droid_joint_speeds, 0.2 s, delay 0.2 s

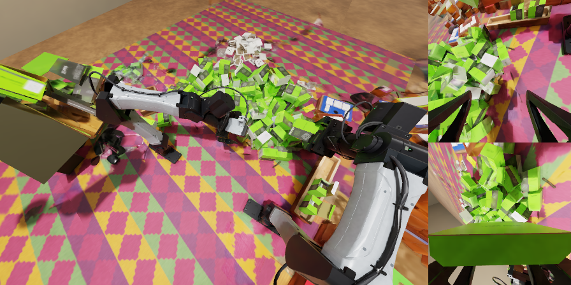R joints 1 71 85 -67 -18 88, 295 -251 310, 57 33 -75, -79 -4 -62, 68. L joints -57 76 64 -30 1 30, 211 -17 224, 39 -63 -67, -91 -19 -36, 89. Camera -87 -83 711, 37 24 -90, 54 -84 0

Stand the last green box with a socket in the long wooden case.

[-0.42, 0.75, 0.29, -0.24, 0.51, -0.17, 0.33, -0.01, 0.00, -0.01, 0.01, 0.00, 0.00, 0.08]
